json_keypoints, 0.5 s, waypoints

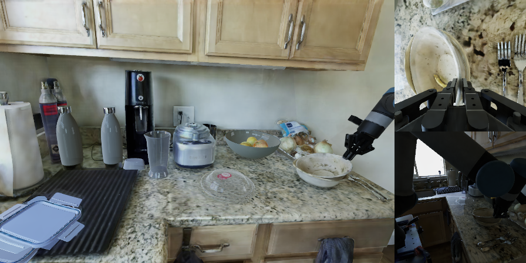R 520 -242 123, 18 37 -91, -38 -83 -41, 9. Camera 106 666 431, 87 -41 -29, -41 -91 5
{"arm": {"points": [497.5, -286.0, 232.7, 525.0, -230.1, 129.1, 514.0, -254.1, 117.3]}}

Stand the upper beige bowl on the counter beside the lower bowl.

{"arm": {"points": [502.3, -276.1, 216.8, 529.8, -220.8, 112.1, 514.5, -253.4, 98.0]}}
